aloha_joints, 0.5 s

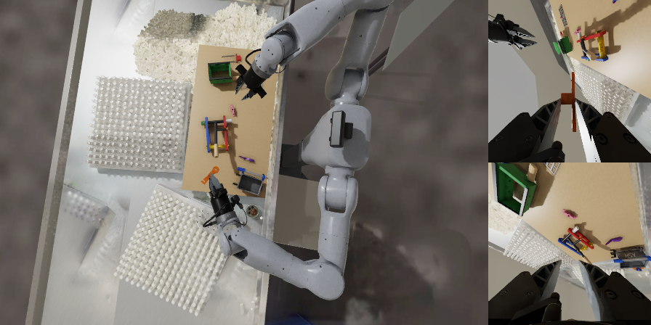R joints 89 -43 -72 -125 -65 -41 -14, 383 -142 310, 45 35 -82, -75 65 -13, 29. L joints 119 12 -113 -103 35 -39 21, 465 188 315, 47 -85 -25, 29 41 -86, 22. Camera 334 175 1167, 1 -7 -100, -99 -10 0
[2.079, 0.201, -1.978, -1.791, 0.618, -0.680, 0.372, 0.27, 1.557, -0.746, -1.262, -2.179, -1.130, -0.720, -0.238, 0.35]

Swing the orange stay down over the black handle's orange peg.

[2.079, 0.201, -1.978, -1.791, 0.618, -0.680, 0.372, 0.00, 1.408, -0.935, -1.128, -2.184, -1.054, -0.642, -0.095, 0.35]
